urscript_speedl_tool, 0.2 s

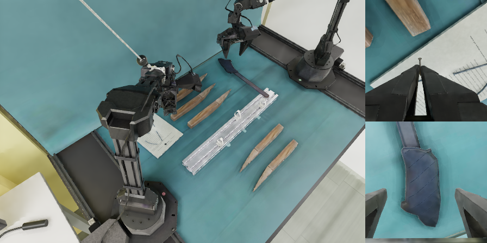R 225 700 833, 4 97 -22, -94 -4 -33, 65. L -59 717 543, -1 100 -3, 21 -3 -98, 0. Camera 792, 0 83 56, 100 0 0

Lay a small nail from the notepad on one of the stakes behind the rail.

speedl(in_tool([0.038, 0.004, -0.012, -0.24, 0.33, 0.17]), a=5) # right
rq_move(0) # right
speedl(in_tool([0.082, -0.103, -0.042, -0.04, -0.05, -0.40]), a=5) # left
rq_move(255) # left
